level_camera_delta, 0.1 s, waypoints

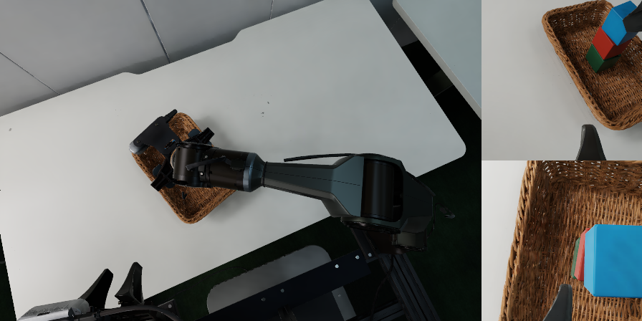R -143 578 153, -32 90 29, 68 1 73, 79. L -211 482 -87, -2 64 76, 96 -20 19, 52. Camera 768, 0 97 24, 100 0 0

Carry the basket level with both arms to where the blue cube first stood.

R554519501475493502471 L503522561487499478499
